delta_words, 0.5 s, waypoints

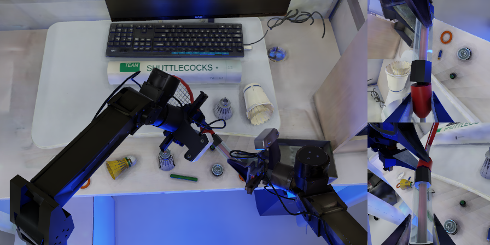R 119 755 263, -83 33 46, 57 49 66, 26. L 48 738 332, 72 69 3, -59 64 -50, 24. Camera 909, 0 90 43, 100 1 0

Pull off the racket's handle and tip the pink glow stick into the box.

R up 11 near 1 tipnear 6 cw 2 tipright 5 close 26 L right 0 tipaway 0 close 24
